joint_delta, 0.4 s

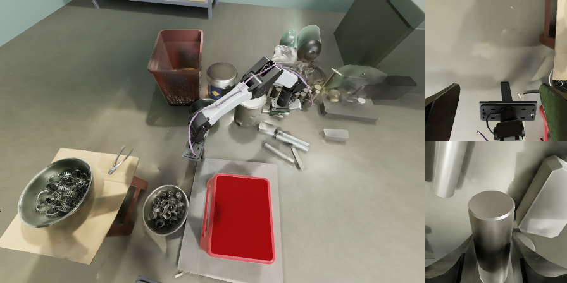R joints -138 159 127 -51 2 37, -364 -664 90, -11 -6 -99, -8 100 -5, 34. L joints 11 85 110 -88 5 9, 270 351 510, 46 -1 -89, 0 -100 1, 87. Camera -150 0 811, 11 -46 -88, -97 -24 0

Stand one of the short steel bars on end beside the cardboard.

R501490483521500501484
